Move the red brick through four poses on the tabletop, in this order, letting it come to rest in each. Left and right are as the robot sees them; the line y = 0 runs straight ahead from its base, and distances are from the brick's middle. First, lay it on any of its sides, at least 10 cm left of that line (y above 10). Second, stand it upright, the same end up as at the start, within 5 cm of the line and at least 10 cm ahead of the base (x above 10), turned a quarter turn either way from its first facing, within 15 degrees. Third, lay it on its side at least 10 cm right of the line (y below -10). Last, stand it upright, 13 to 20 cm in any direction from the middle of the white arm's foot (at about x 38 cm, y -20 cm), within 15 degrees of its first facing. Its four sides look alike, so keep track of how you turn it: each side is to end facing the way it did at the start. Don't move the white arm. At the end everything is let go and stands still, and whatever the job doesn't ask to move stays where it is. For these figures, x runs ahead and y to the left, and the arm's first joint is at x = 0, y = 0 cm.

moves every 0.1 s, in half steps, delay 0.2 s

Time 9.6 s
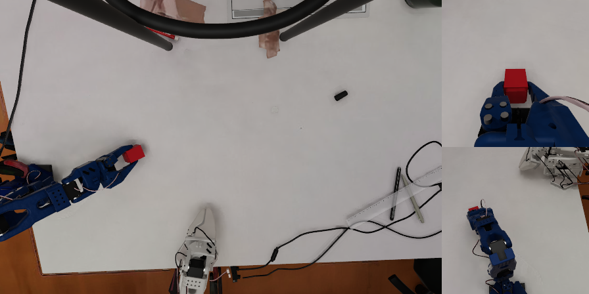C606 R447682193550585516526503403029

R477506458487528569490
R479506462490526564490
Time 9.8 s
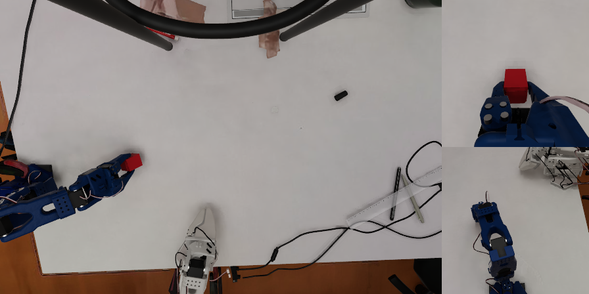C606 R444682187527596506516502401029

R480508469490522555490
R484506473493520547490
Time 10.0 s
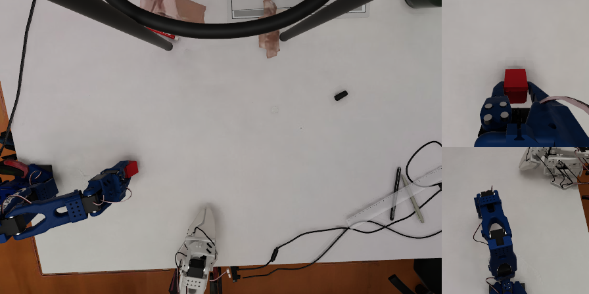C606 R442683183503600500507500400029

R487506482496516533490
R492504489497510520490
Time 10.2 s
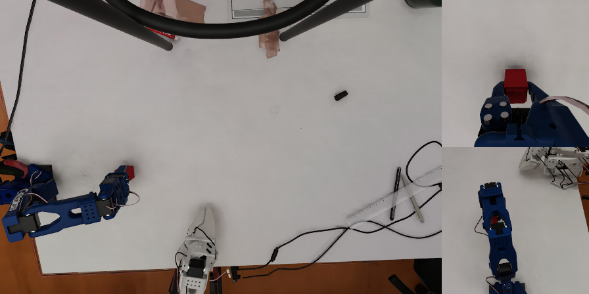C606 R441683181489599499502499400029

R496502496497506511490
R499500499499504504490
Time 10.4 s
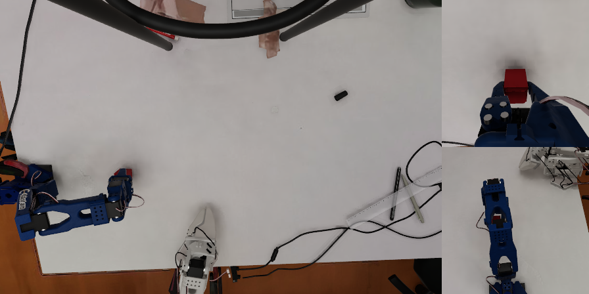C606 R439684179478598498498497400029

hold
hold
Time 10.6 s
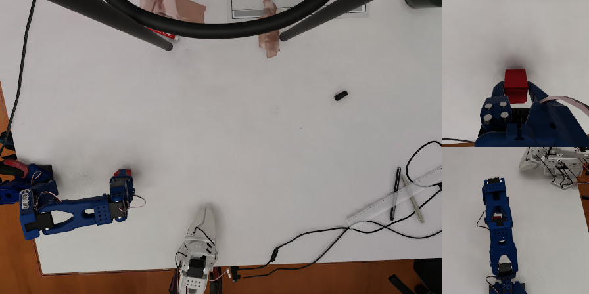C606 R439684179477597498497497400029

hold
R497502500
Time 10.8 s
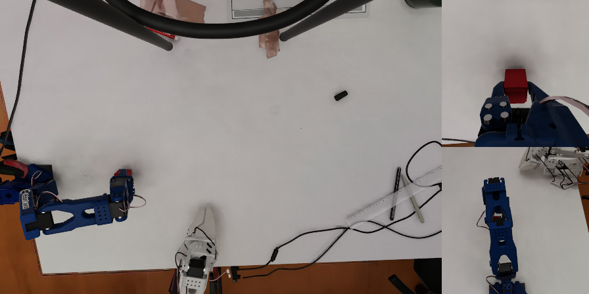C606 R439684179477597498497497400029

R497504500
R500508500
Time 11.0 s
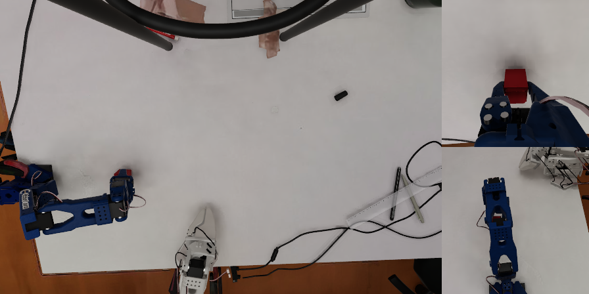C606 R439684179477597498496497400029

R500510500
R499508499500500500504
R500506500
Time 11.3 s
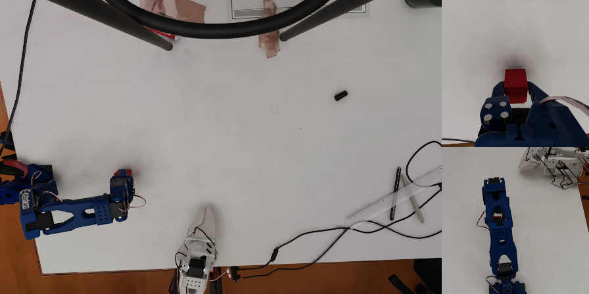C606 R439685179476597498496497400029

R499504496499504501514
R499504487500508500513
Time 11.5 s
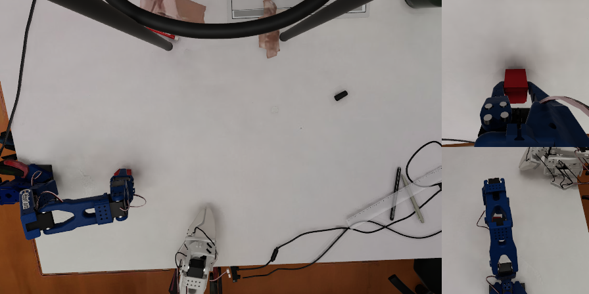C606 R439685179476597498496497400029

R499504487500506500518
R499504493500504500511
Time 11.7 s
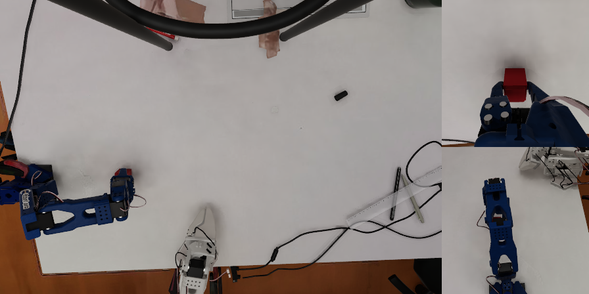C606 R439685178476597498494497400039

R500502497500502500506
hold
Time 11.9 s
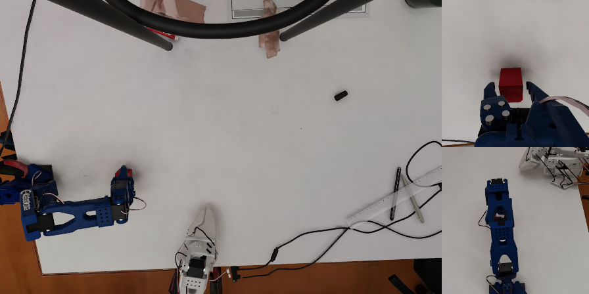C606 R439685177475597498493496400048

hold
hold
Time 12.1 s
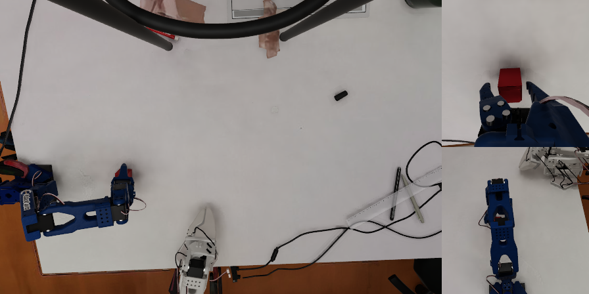C606 R439685177475597498492496400049

R499504501
R499504504500498500500
R500504508500496500493
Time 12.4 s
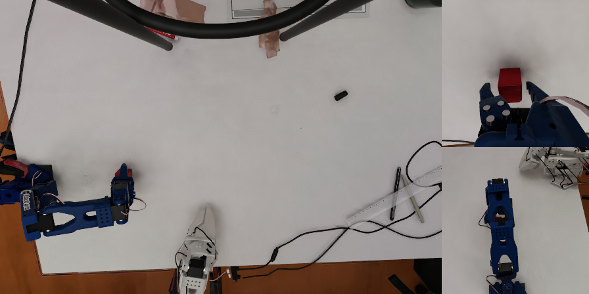C606 R439686177475597498492496400049

R500506511500494500493
R500504508500496500483
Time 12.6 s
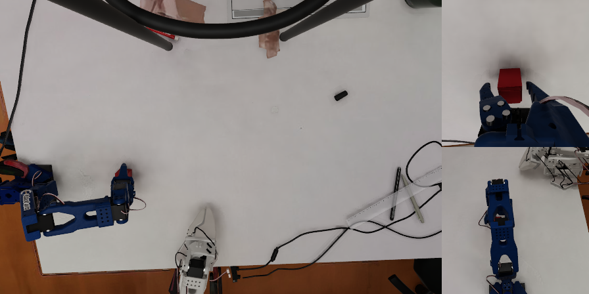C606 R439686177475597498492496400048

R501502507500496500486
R500496506500498500461
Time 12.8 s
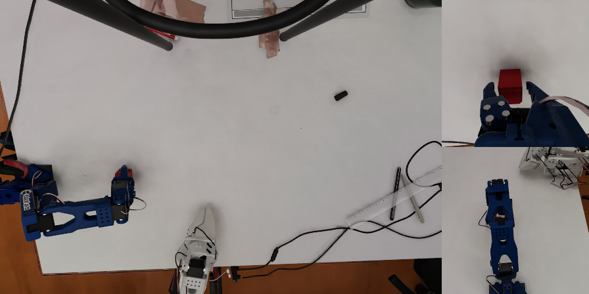C606 R439686178476597498493497400040

R499490504500498500467
R503484500500500494471
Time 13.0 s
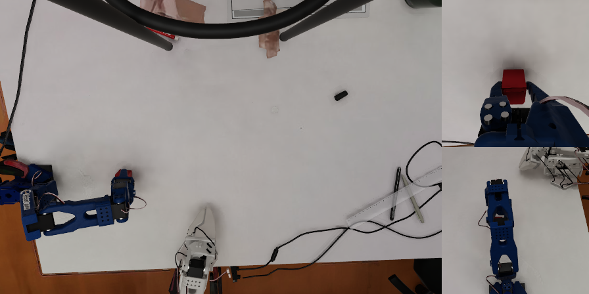C606 R439686178475597498493496400029

R504478496501502490471
R508480489501504479471
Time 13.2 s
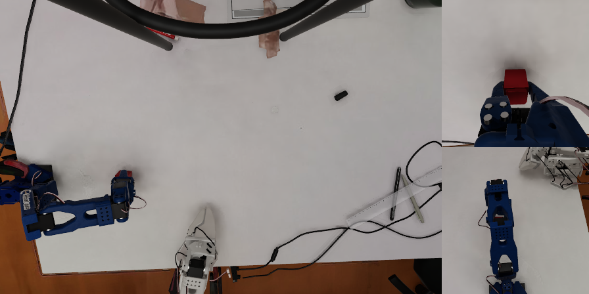C606 R439685178477597498493497400029

R508488483501506473490
R514494472501510462490
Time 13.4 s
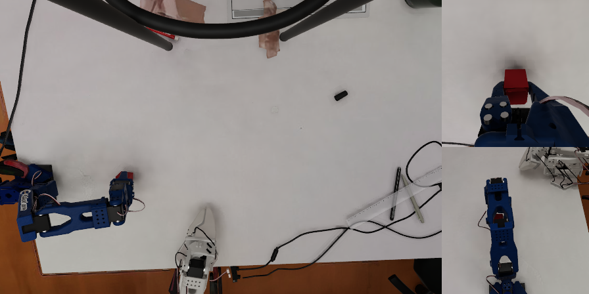C606 R440683178482598499493497400029

R517498466499512456490
R517500460497512452490
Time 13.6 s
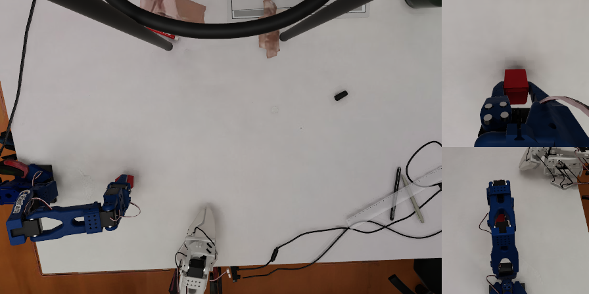C606 R442682175498600500487500401029

R517500458494514446490
R514500452490516442490
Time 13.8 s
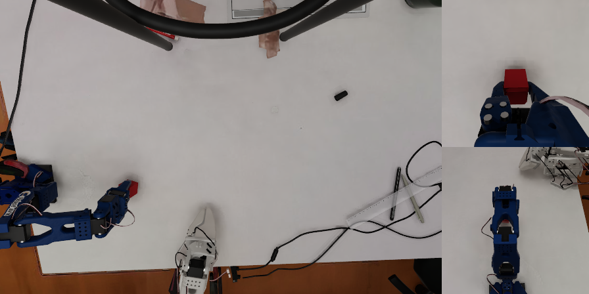C606 R444682172511599499483501401029

R511500449487516442490
R508500446483516443490
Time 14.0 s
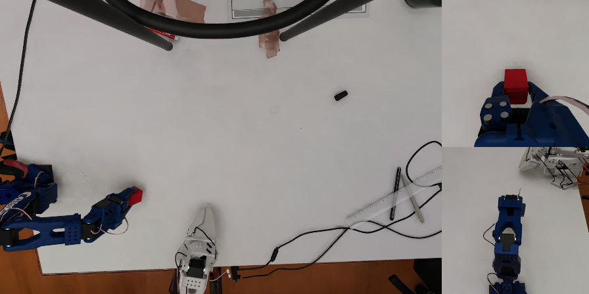C606 R446682166537593495476504403029

R506500446480516443490
R503502446479518448490
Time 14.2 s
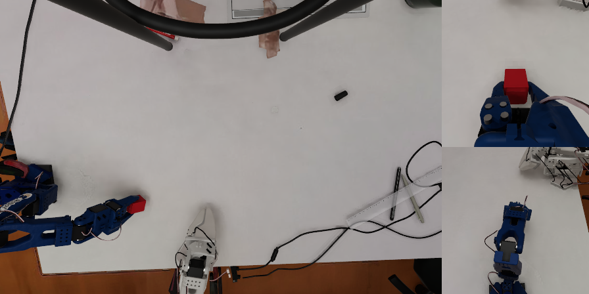C606 R448682160556582487471505405029

R499504448476518451490
R496510451476516456490
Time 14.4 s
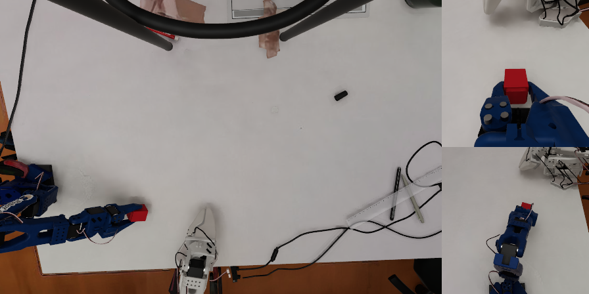C606 R450680154572565476465505406029

R493512456477514463490
R494510463479512470490
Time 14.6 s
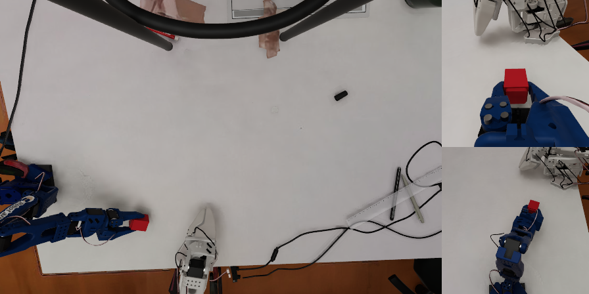C606 R450681149579553468461504408029

R494512469482510476490
R497508477486508480490
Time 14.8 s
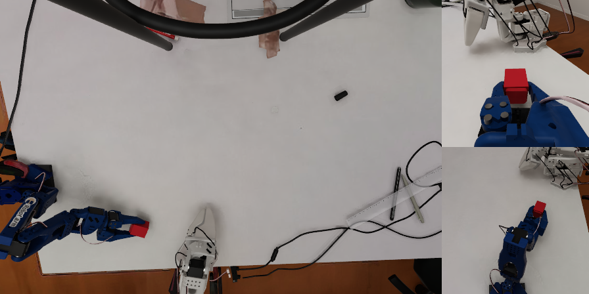C606 R448683144583537459455502411029

R501502484489504486490
R503498492493502493490
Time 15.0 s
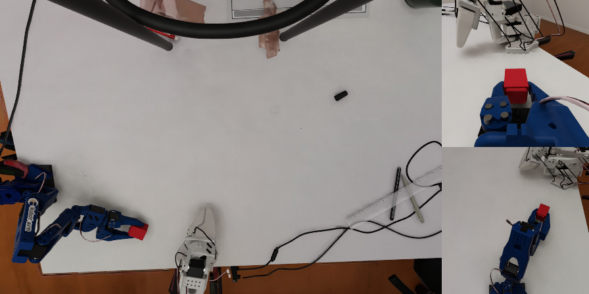C606 R448684142584529454452501412029

R503498497
R503498497
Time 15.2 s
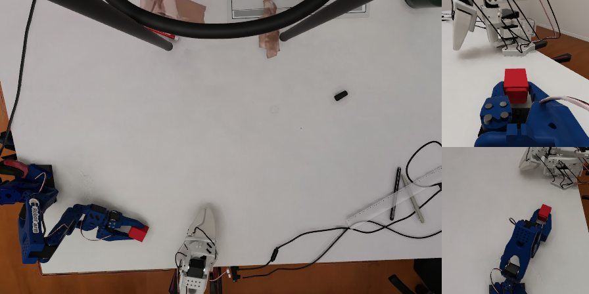C606 R448684141584527453451501413029

R503498497
R503496497
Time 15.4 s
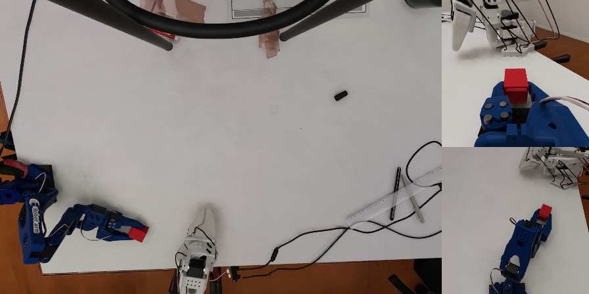C606 R448684141584526453451501413029

R503496500
hold
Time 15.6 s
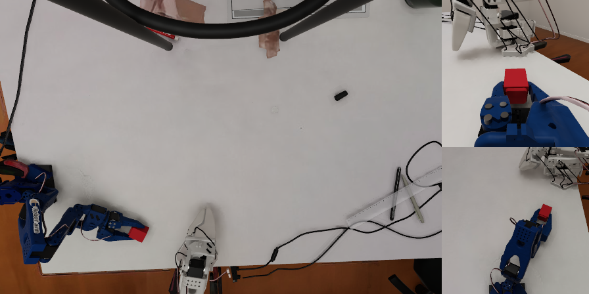C606 R448684141584526453451501413029

hold
R500504500
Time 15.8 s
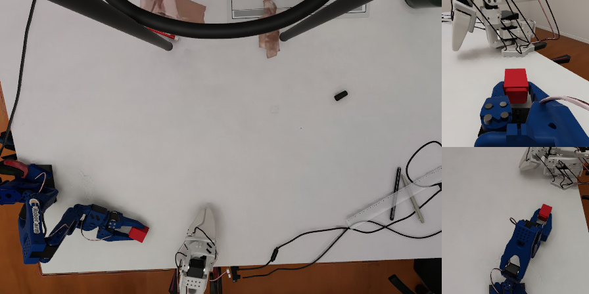C606 R448684141584526453451500413029

R500508500
R500510500
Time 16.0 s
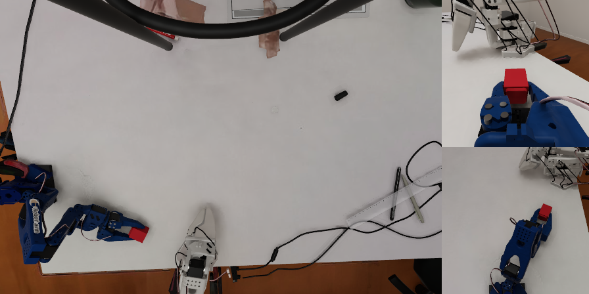C606 R448684141585525453451500413029

R500510500
R500506500
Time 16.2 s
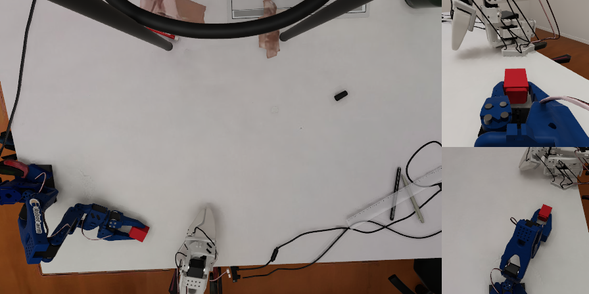C606 R448685141585525453451500413029

hold
R496504496500502503514
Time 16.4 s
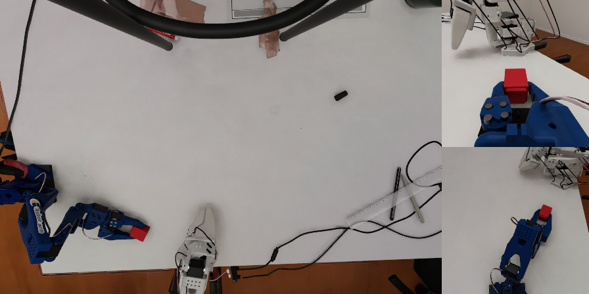C606 R448685141585524453451500413029

R493504490500504503513
R494502492501504501520
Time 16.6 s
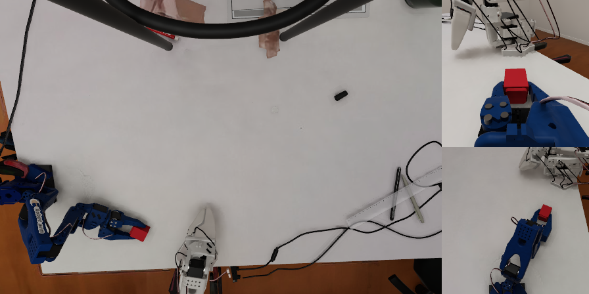C606 R448685141585524453451500413030

R496502496501502501512
R497502497501502501507
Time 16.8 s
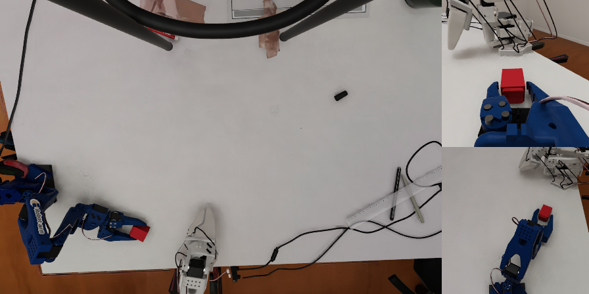C606 R448686140584524451450500414041

R499504499
hold
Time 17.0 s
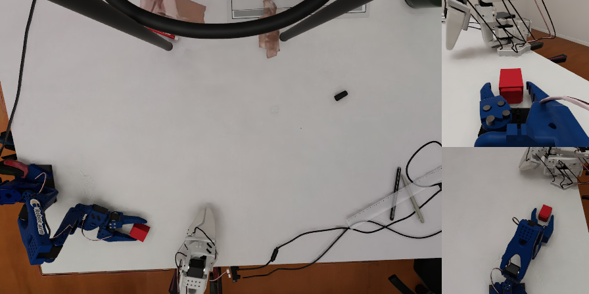C606 R448686139583524451449500414049

hold
R500502503500498500500
